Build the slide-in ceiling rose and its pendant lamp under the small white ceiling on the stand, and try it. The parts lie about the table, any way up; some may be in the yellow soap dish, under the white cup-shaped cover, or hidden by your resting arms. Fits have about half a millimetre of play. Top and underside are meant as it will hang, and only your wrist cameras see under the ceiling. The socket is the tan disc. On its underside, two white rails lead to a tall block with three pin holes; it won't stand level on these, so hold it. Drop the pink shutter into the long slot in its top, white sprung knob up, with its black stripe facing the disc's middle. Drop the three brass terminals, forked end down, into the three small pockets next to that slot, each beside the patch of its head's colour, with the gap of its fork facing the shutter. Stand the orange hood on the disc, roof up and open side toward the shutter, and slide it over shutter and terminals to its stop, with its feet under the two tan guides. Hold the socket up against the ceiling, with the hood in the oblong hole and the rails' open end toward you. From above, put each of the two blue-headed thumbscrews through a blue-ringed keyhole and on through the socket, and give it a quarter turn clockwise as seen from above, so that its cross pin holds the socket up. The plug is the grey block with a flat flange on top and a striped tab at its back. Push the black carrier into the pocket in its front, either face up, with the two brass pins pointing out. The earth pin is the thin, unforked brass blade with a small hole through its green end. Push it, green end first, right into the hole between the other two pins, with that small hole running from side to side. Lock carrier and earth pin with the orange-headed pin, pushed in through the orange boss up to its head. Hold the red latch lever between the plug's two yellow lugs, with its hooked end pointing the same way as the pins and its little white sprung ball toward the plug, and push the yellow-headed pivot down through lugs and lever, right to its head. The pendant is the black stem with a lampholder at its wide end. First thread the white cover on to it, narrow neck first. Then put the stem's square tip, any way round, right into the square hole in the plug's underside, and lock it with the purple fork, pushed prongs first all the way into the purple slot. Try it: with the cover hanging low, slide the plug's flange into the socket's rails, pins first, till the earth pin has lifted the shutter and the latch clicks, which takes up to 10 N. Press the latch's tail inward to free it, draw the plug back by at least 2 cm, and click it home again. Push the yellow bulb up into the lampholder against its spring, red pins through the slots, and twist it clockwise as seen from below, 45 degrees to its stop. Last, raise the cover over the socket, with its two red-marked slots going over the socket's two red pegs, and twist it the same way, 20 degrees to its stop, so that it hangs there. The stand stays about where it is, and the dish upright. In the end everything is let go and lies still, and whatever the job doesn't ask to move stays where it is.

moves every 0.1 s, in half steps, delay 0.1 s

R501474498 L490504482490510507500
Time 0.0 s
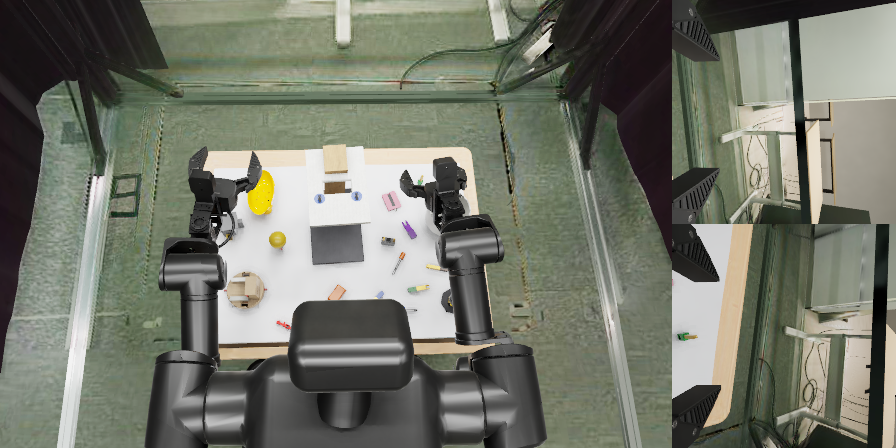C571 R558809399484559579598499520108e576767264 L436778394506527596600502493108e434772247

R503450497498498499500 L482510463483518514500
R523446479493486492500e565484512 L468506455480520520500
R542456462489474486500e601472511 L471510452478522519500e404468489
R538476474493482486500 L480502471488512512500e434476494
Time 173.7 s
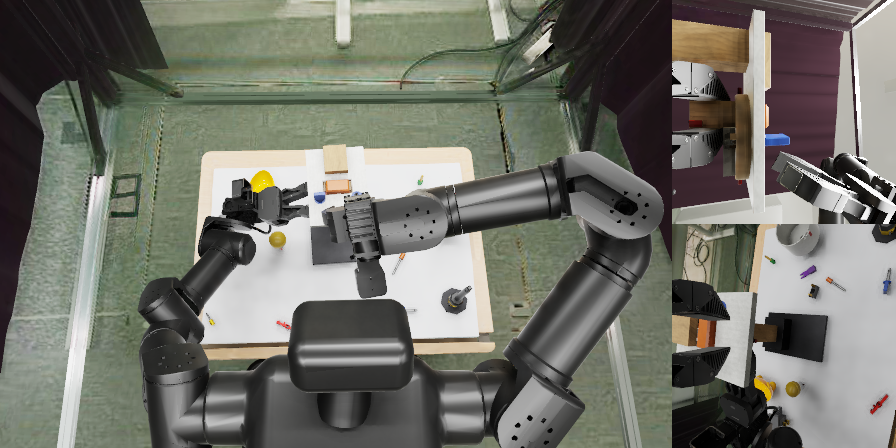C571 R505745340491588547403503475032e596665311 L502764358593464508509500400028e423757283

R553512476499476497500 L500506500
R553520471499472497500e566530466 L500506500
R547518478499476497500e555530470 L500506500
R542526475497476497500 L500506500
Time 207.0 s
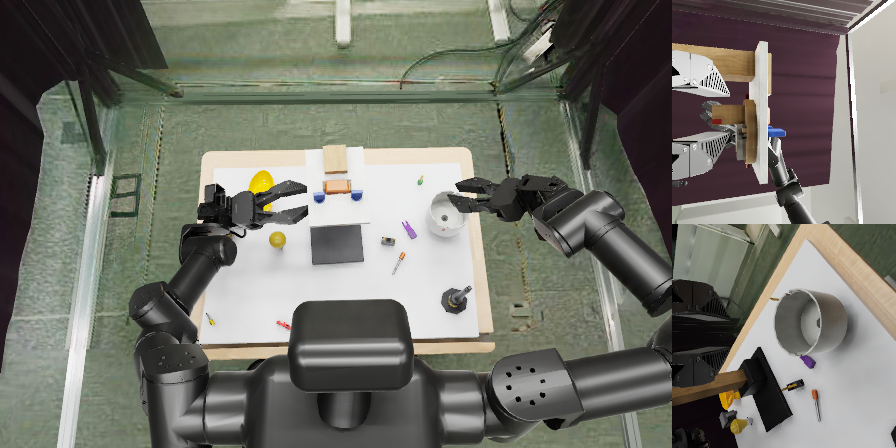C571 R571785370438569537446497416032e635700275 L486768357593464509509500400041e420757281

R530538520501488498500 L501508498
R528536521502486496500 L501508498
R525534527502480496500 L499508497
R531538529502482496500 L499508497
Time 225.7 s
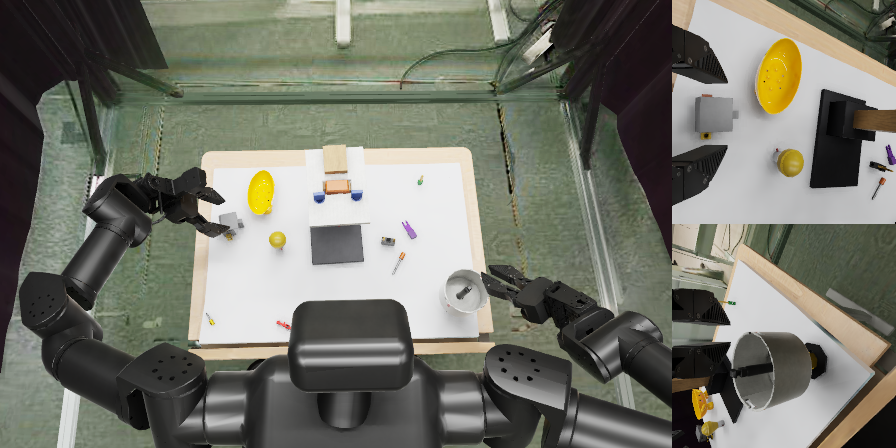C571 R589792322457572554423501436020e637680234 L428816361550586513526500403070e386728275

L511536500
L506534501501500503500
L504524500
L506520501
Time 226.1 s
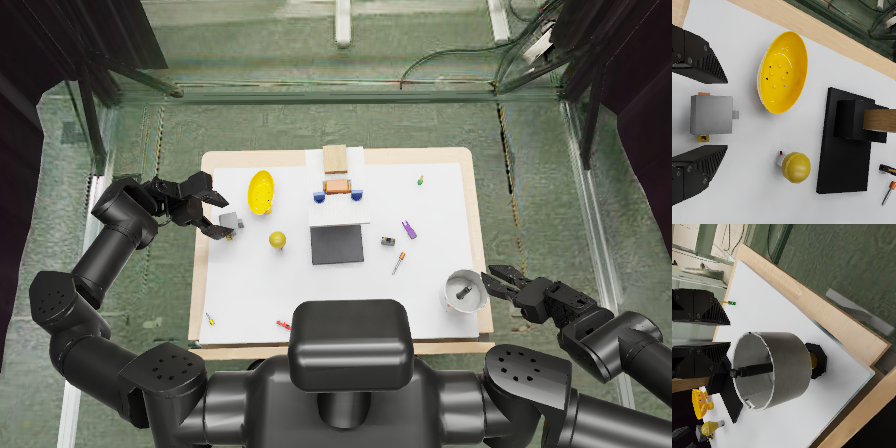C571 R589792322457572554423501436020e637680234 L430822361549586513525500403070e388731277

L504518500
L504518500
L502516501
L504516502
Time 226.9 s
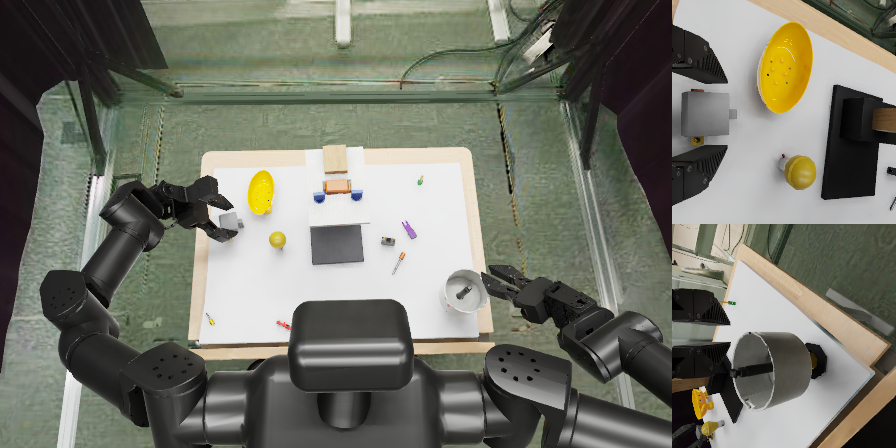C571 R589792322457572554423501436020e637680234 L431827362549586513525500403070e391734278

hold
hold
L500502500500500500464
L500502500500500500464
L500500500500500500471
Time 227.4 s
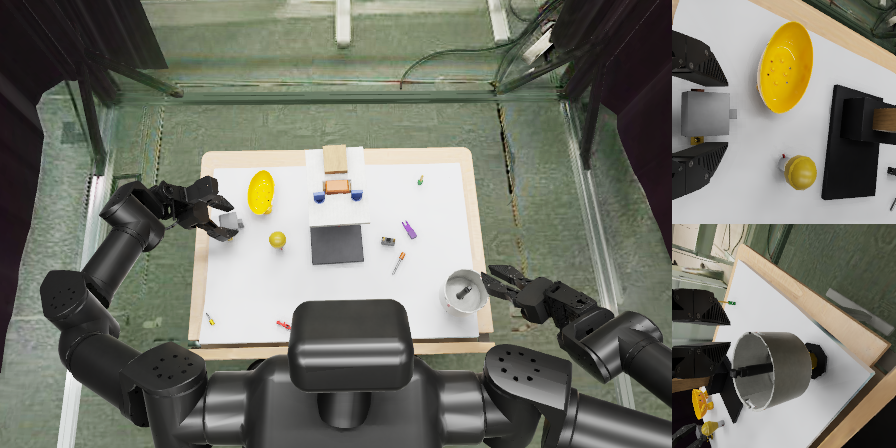C571 R589792322457572554423501436020e637680234 L431827362549586513525500403056e391734278

L500500500500500500487
L500500500500500500487
L500500500500500500487
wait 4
R480496500500496500540 L501474498498500499490
R458494501497490501540 L503446497497500497490
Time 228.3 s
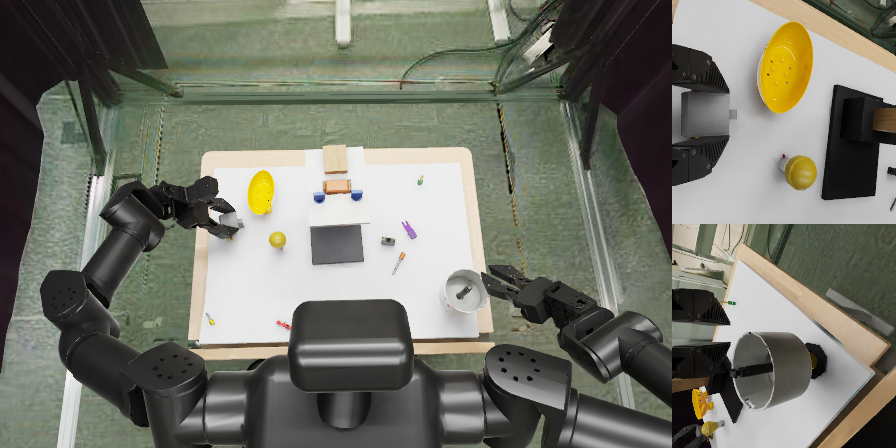C571 R589792322456572553423501436024e637680234 L432827361549587512525500403048e391733278

R436488502497484501540 L519434498491494491490
R424486503495482502534 L534440493484490486490
R433488503497484503523 L537452491485492484490
R432486504497482501514 L533460491484490486490
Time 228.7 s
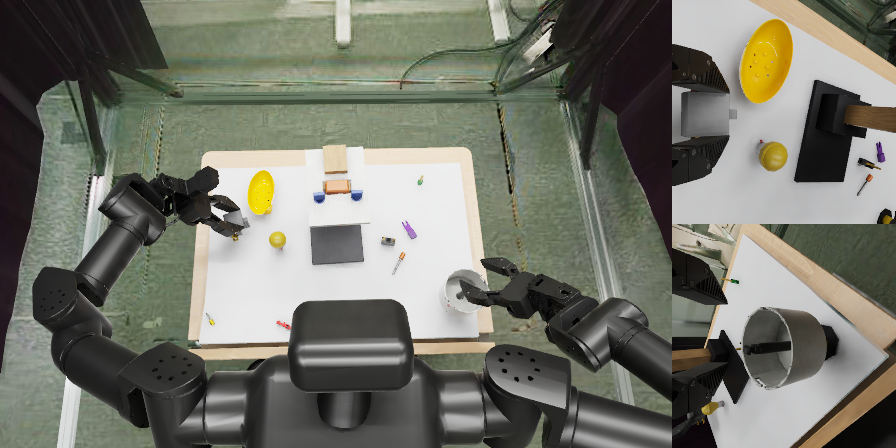C571 R577790322451574547430498429072e638682238 L438817359554584507529489405048e389731278

R428488503496482500505 L535462490481488485490
R425484505497482503500 L540462490483490484490
R428486504498482504500 L544464491485490484490
R426486504497482501500 L550462487481488483490
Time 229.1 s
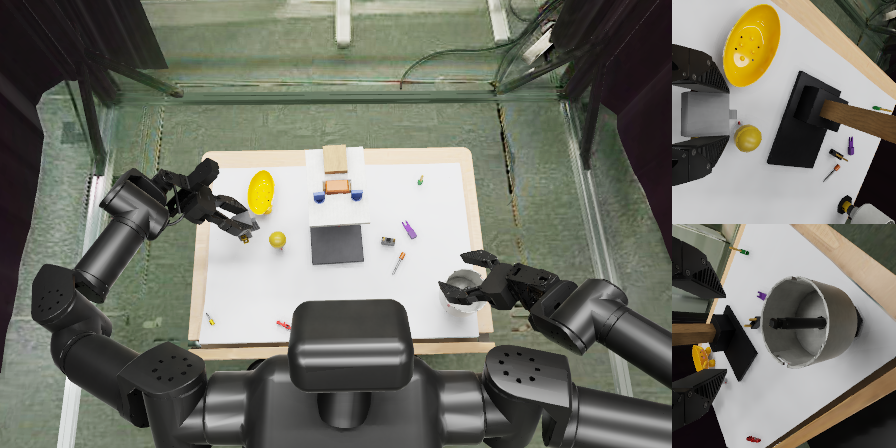C571 R564788322446575538438495421081e639685244 L445811356562578501534474410048e389730278

R428486503497482501500e502522554 L550466487483490484490
R428484504499482502500 L549468489485490484490
R428488500495482502500 L550468486483488484490
R428488500495482502500 L548470487483490484490
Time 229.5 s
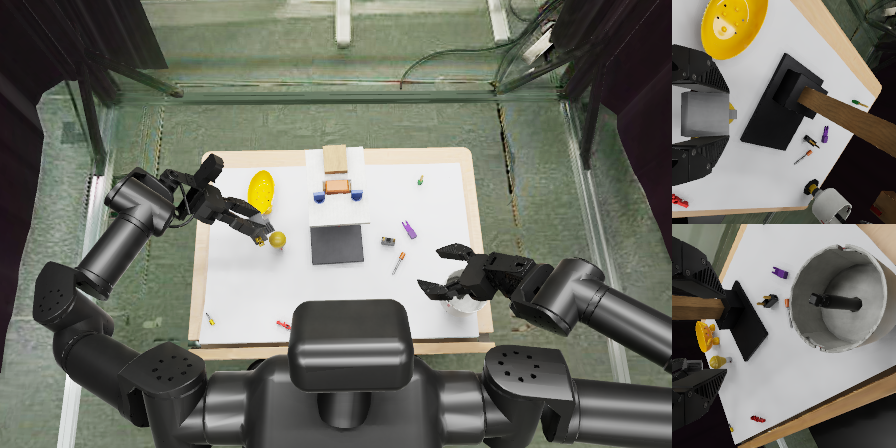C571 R551785322441576529448493415081e639691255 L454804353571570497538458417048e389731279

R427486506497482501500 L548470487484490482490
R427490506497482501500 L553470485482486481490
R432492509499484502500 L547474484483488484490
R445508510499492502500 L552474482481488483490e512524492
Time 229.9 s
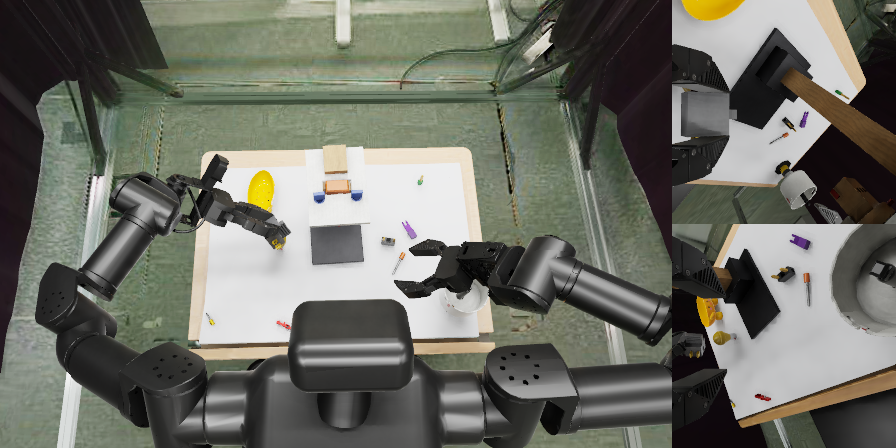C571 R537784322438576519459489409081e637699267 L465799349580560495539443427048e390732278

R453524512499496502500 L561472482479486479490e513530491
R469522506 L548476487486490483490
R487514499 L543480487485490484490
R498508499 L557476482479486479490
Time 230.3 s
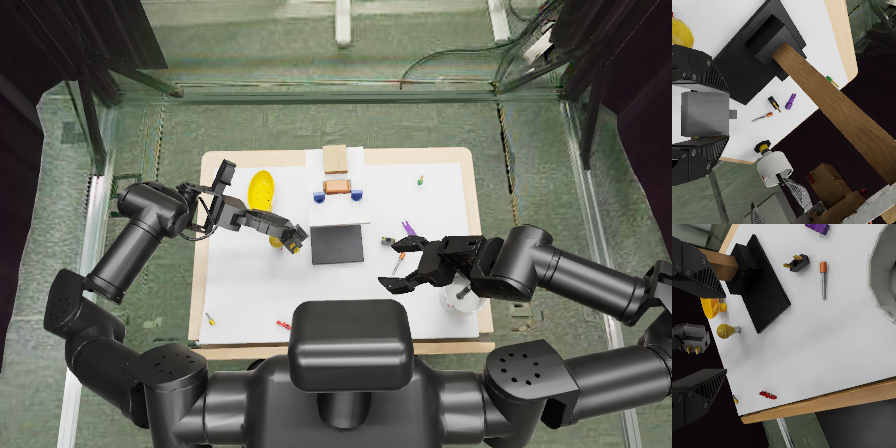C571 R529786324437575517462489408081e634704275 L475795346586550495537430439048e392737277

R501506498 L544484485485492484490
R501504498 L540488485483490484490
L553482485477484478490
L564488474471484476490
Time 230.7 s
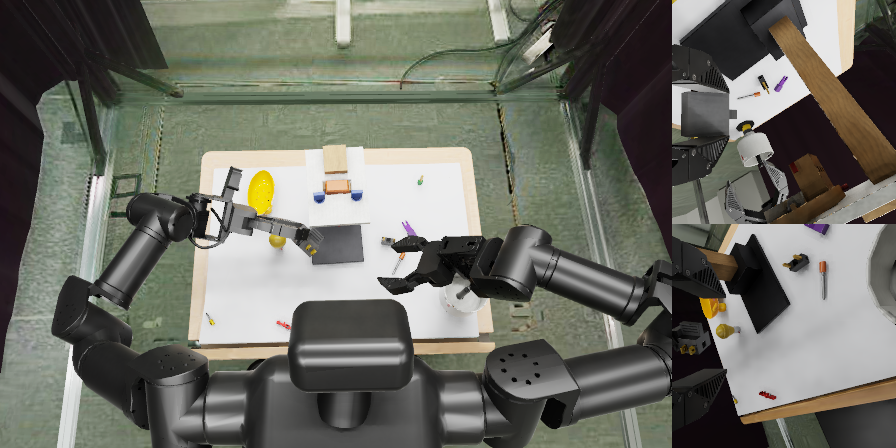C571 R529786324437576517462489408081e634704275 L485791343592538497532418452048e394741275

L562490475471484476490
L559494476471484476490
L556498477471486478490
L554500478471486478490
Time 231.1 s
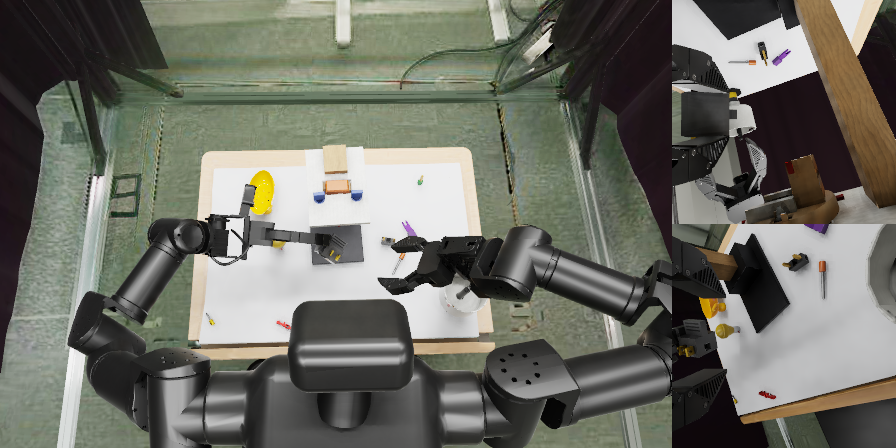C571 R529786323437576517462488408081e634704275 L498790337598522501521406473048e399749270

L550502481471486478490e535544466
L530504487482490487490e525530474
L525502489483492488490
L525500494482490487490
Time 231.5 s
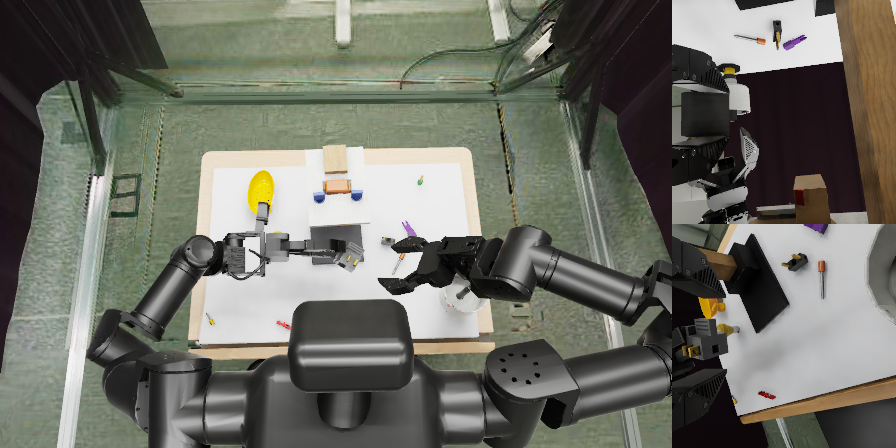C571 R529787323437576517462488408081e634704275 L507791333599511506511401491048e405756265

L529506489482492487490
L517504492488494492490
L513502495490494493490
L513500495490496493490
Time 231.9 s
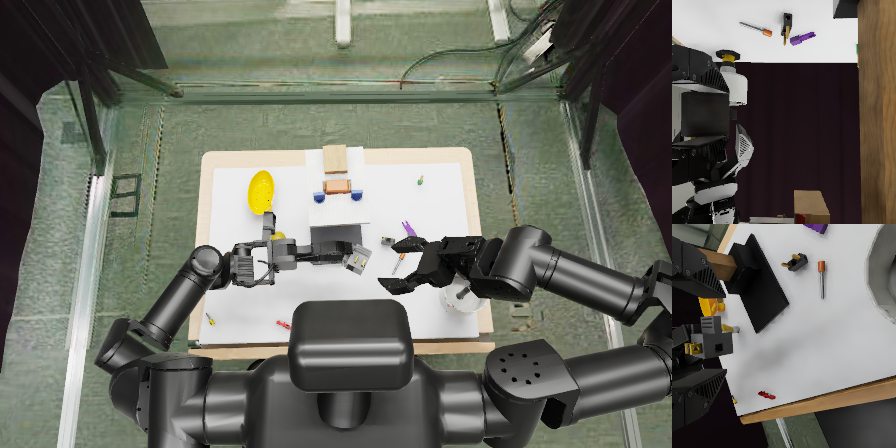C571 R529787323437576517462488408081e634704275 L511792332599505510505400502048e407759262

L513500495490496493490
L511502496490496493490
L513504495490496493490
L513504495490496493490
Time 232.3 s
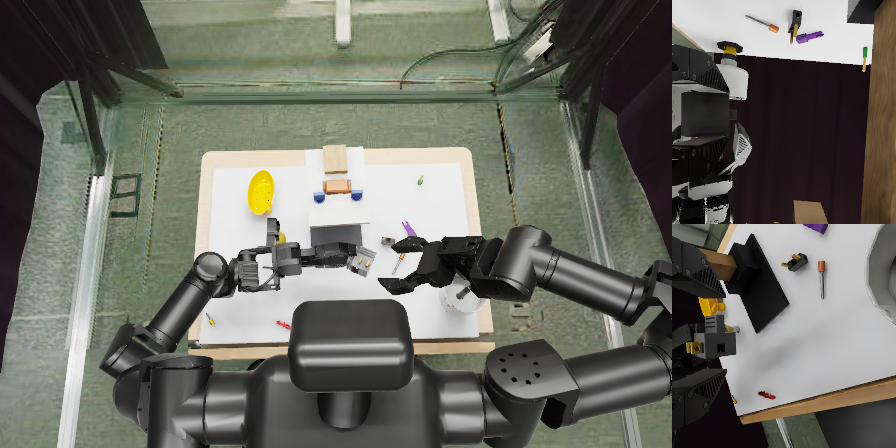C571 R529787323437576517462488408081e634704275 L514792331599502513500400509048e409761260

L511502496492496494490
L504500500
L500498500
hold
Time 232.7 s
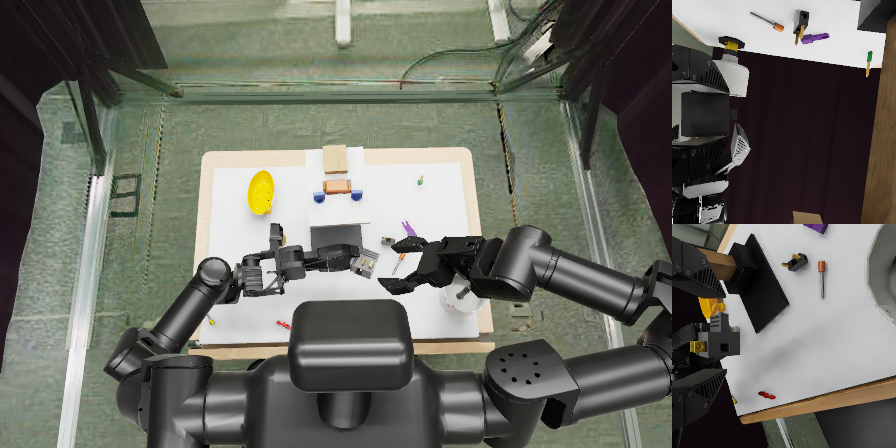C571 R529787323437576517462488408081e634704275 L516793330599500515498401514048e411762258

hold
L499496502
L499496502
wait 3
R493508501
R486516502
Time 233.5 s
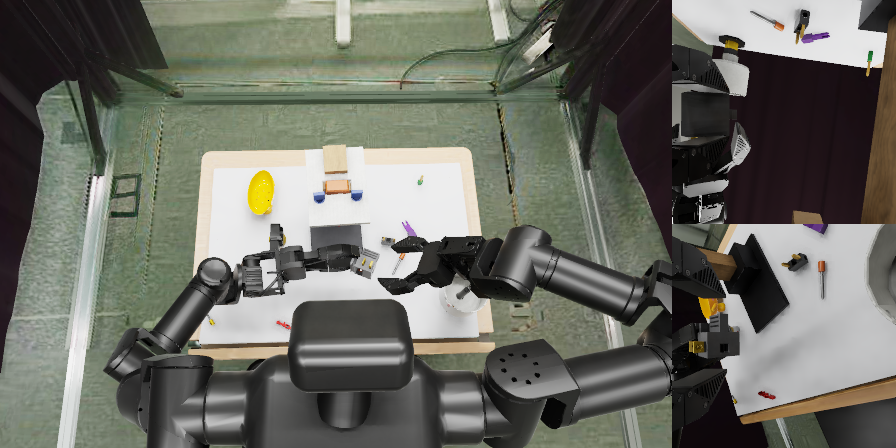C571 R529787324437576517462489408081e634705276 L516792330599499515497401514048e411762258

R483520499498500499500
R485520500
R490512498
R492510499
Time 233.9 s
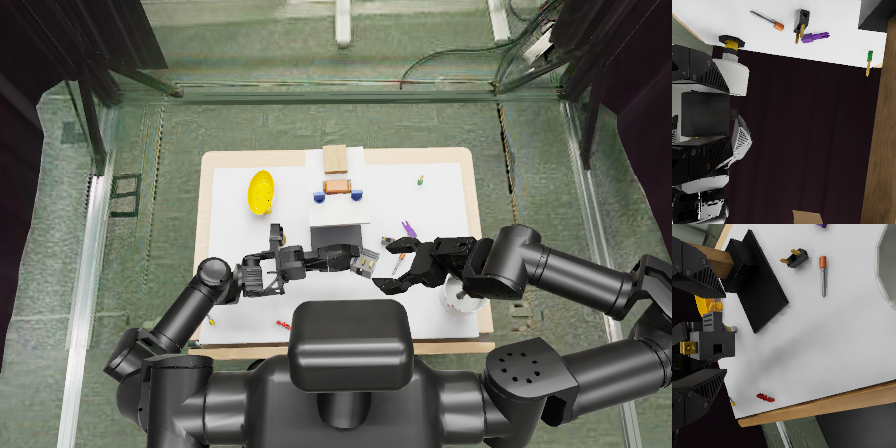C571 R526790324437576517462488408081e632708279 L516792330599499515497401514048e411762258

R490510502
R490512502
R491512500
R491512500
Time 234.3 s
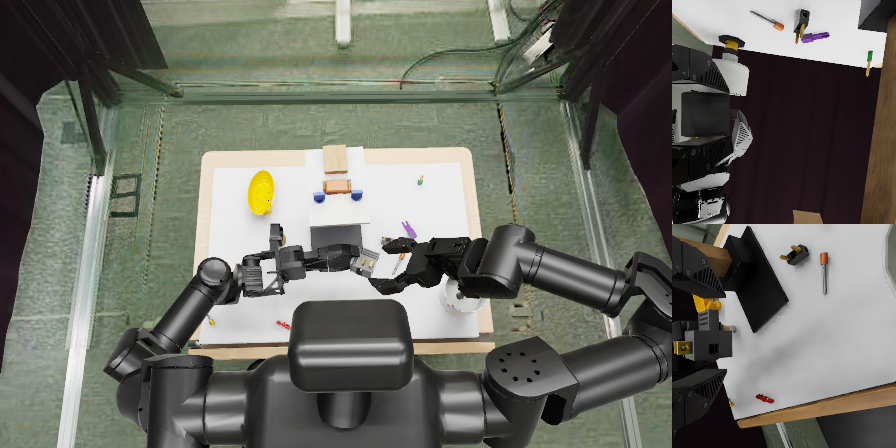C571 R524792324437576516462488408081e631709281 L516792330599499515497401514048e411762258

R490512502
R493508501
R497504501
hold
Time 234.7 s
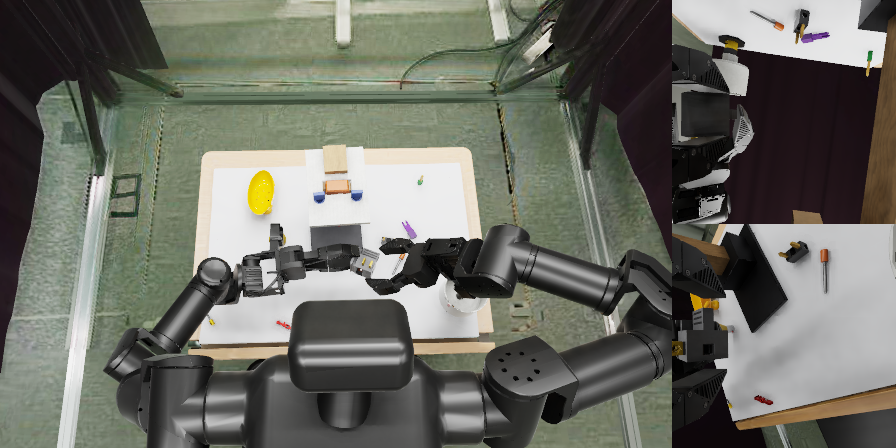C571 R523794325437576516462488408081e630711282 L516792330599499515497401514048e411762258

hold
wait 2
R499500497500500500465
R499500497500500500465
R498498499500500500472
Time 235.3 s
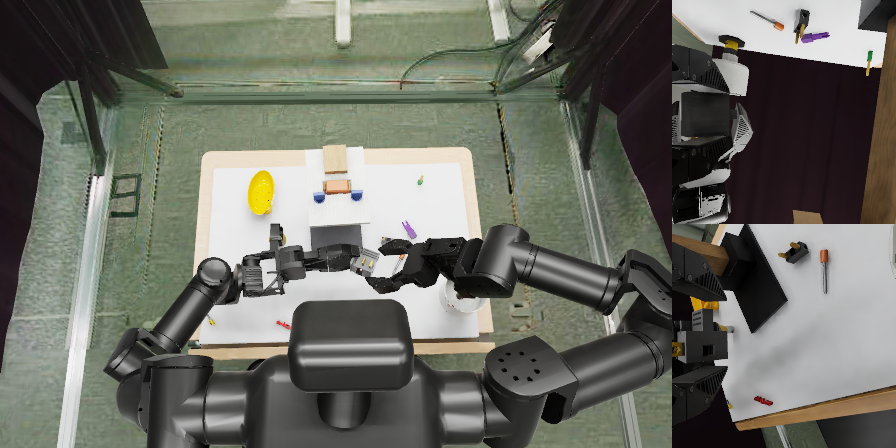C571 R523794325437576516462488408067e630711282 L516792330599499515497401514048e411762258

R500498500501500498488
R500498500501500498488
R500498500500500500488
hold
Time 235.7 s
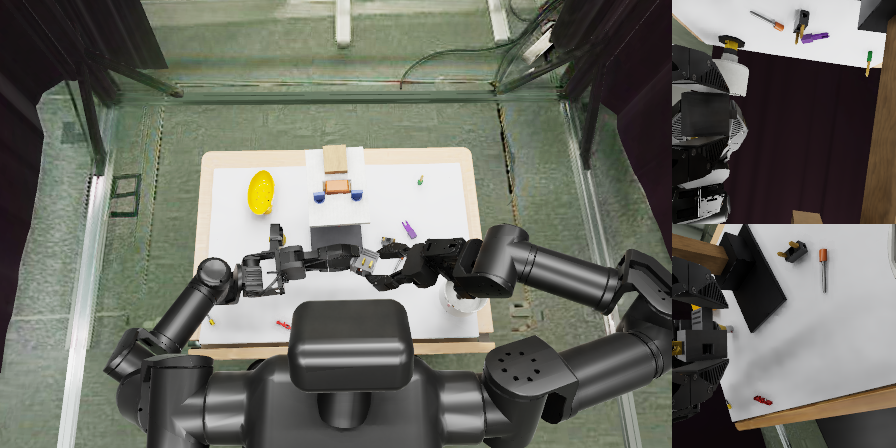C571 R523795324438576516461488408059e630711282 L516792330599499515497401514048e411762258

hold
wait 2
L500500500500500500518
L500500500500500500518
L500500500500500500516
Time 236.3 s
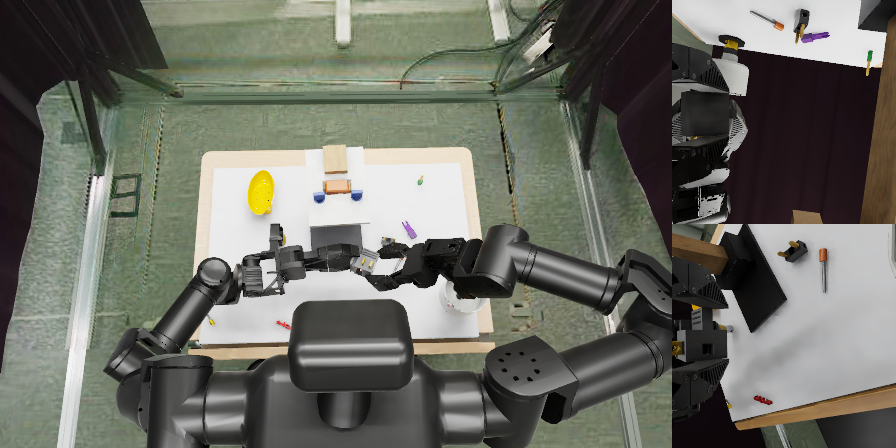C571 R523795324438576516462488408059e630711282 L516792330599499515497401514054e411762258

L500502500501500503507
hold
hold
L497506501
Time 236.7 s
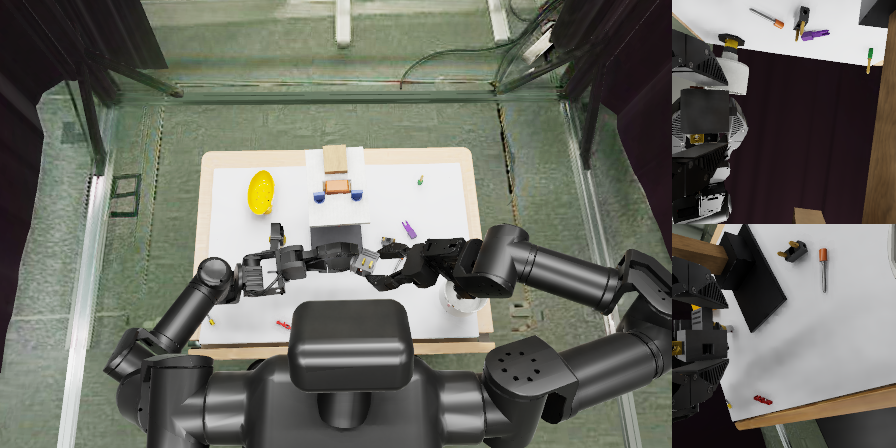C571 R523795324438576516462488408059e630711282 L516792330599499515497401513065e410762258

L497506501
L470504498
L446504493
L434512485510510507500
L440516477521520512500
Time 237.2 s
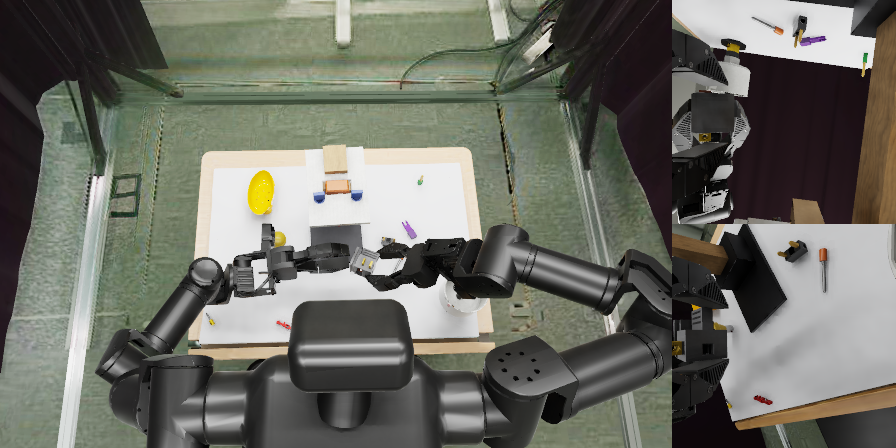C571 R523794324438576516462488408059e630711282 L509792328599500513498401512065e407760258

L452518485526522514500
L468516483526524514500
L475516482526524514500
L474516484528524515500
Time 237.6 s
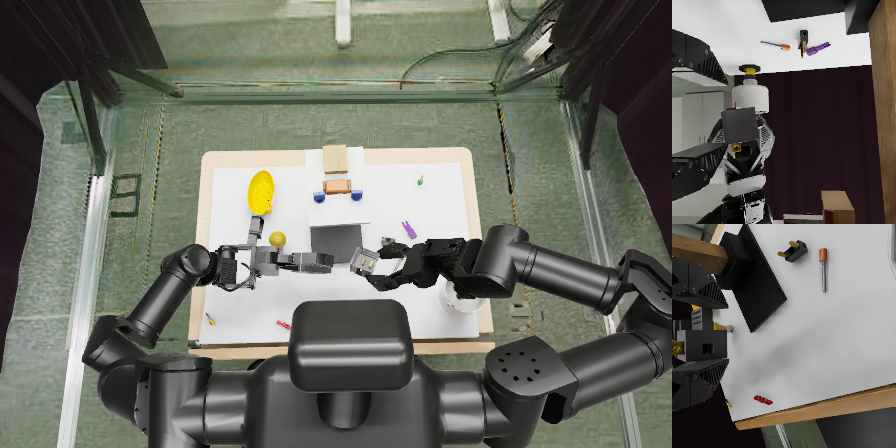C571 R523794324438576516462488408059e630711282 L500796324600508498508401493065e402755263

L476516480528526515500
L476514480526526514500
L475516482526524514500
L475516482526524514500
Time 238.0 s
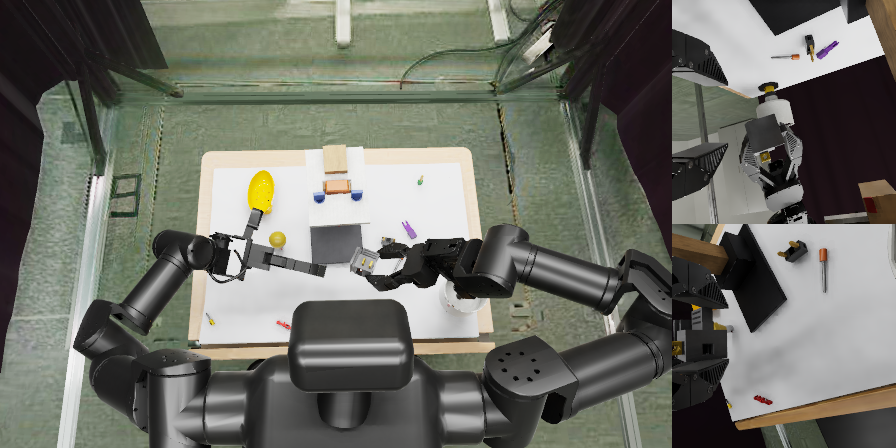C571 R523794324438576516462488408059e630711282 L495800320596520483515405472065e399750268

L476516480526526514500
L476516480528526515500
L476516480528524515500
L474516479526524514500
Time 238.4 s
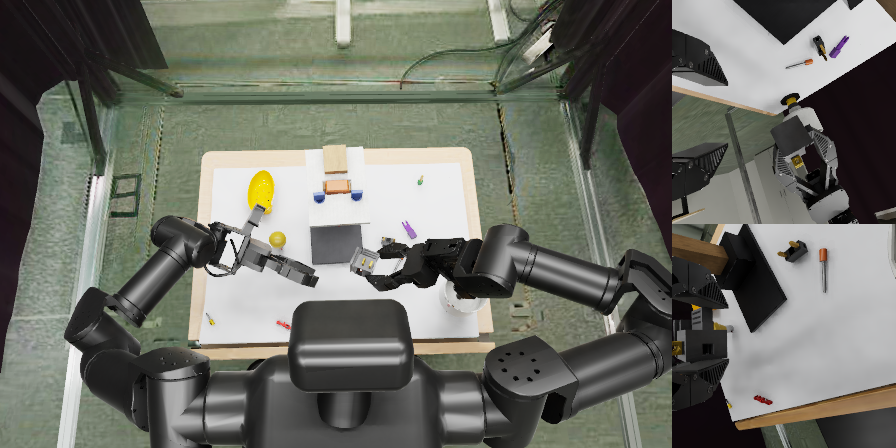C571 R523794324438576516462488408059e630711282 L490803317590535472518415451065e396746271

L475516478526526514500
L474516479526526514500
L474516479527526512500
L474516479526526514500
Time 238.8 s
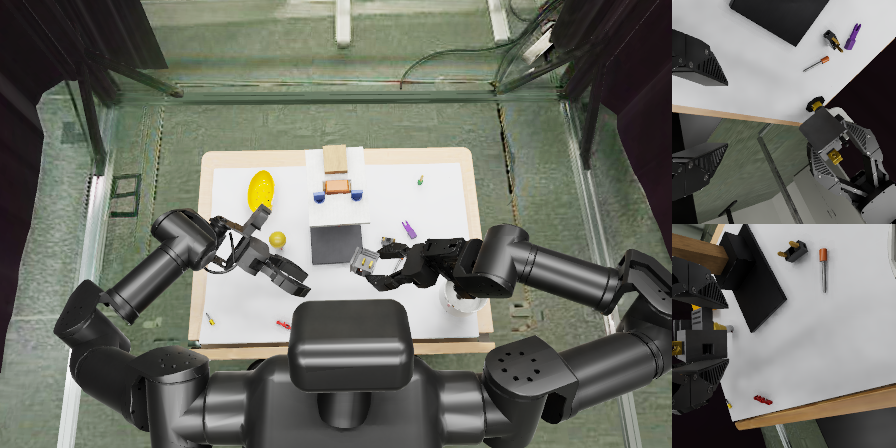C571 R523794324438576516462488408059e630711282 L484807313580549465515428432065e393742272

L475516478526526514500
L476514480529526513500
L472516479526524514500
L475516478526524514500
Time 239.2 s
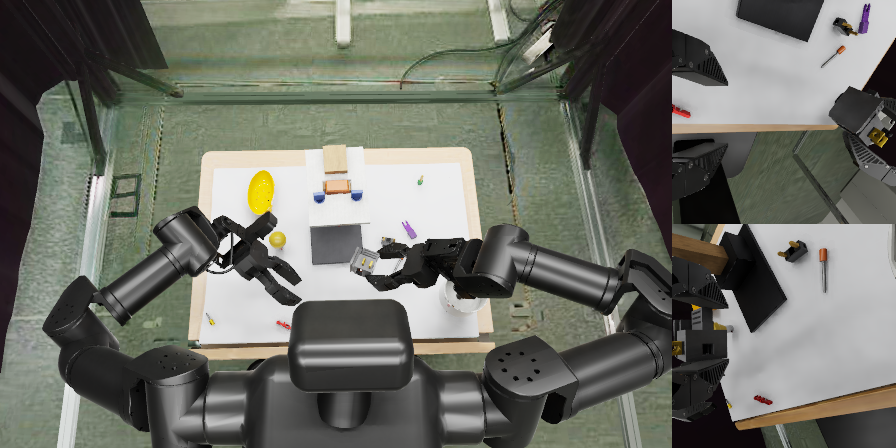C571 R523794324438576516462488408059e630711282 L479810310567564464508445417065e390738271

L474516479526526514500
L474516479526526514500
L474516479526526514500e485488484
L475516478526524514500
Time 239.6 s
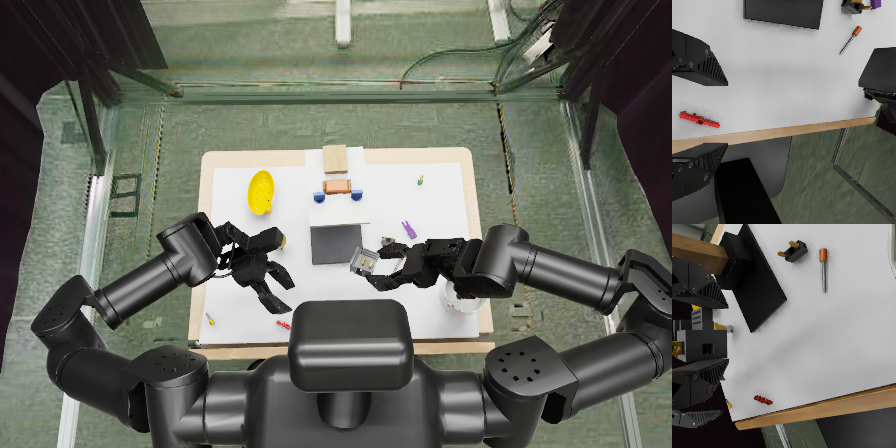C571 R523794324438576516462488408059e630711282 L473814306553578467497463407065e386734270

L477516474525524512500
L475518478526526514500
L476518476526526514500
L477514478527524512500
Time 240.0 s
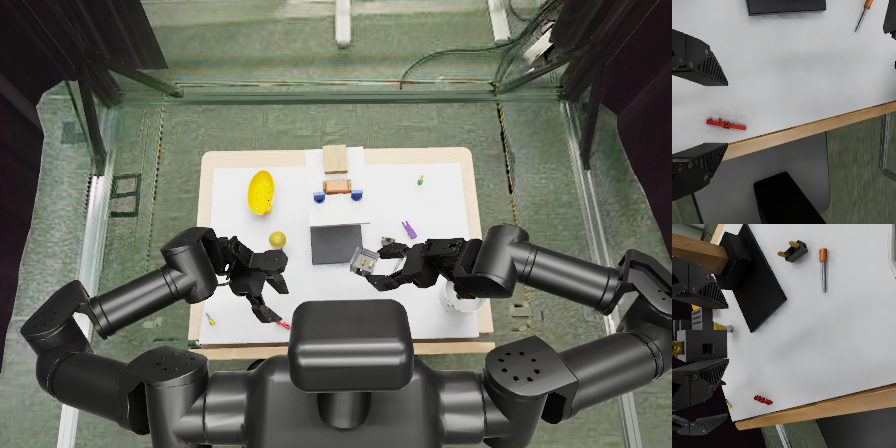C571 R523794324438576516462488408059e630711282 L468817303540588475483481403065e384731266

L473516477526524514500
L476518476525524513500
L489512482514516508500
L497516488503506503500
